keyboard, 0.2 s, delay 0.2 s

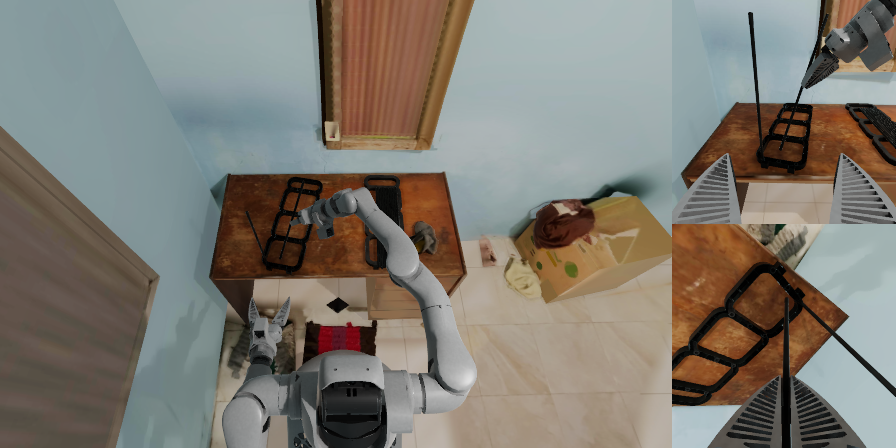R -177 1239 758, -61 75 24, -71 -38 -60, 7. L -238 1239 435, -2 37 93, 100 -1 2, 119. Camera 1513, -1 85 52, 100 1 0

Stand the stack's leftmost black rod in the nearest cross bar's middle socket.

R> a1 s1 x7
